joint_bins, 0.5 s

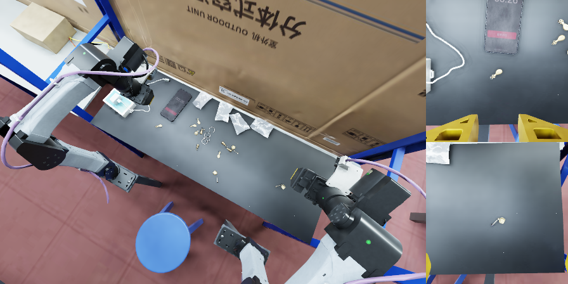R joints -14 77 97 -82 -7 -11, 278 -358 309, 46 1 -89, -1 -100 -1, 93. L joints -11 88 93 -82 -2 -11, 298 257 238, 22 -2 -97, 0 -100 2, 24. Camera 108 -114 847, 25 12 -96, 47 -88 1

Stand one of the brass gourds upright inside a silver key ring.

128 128 128 128 128 128 255 103 174 143 125 136 93 63
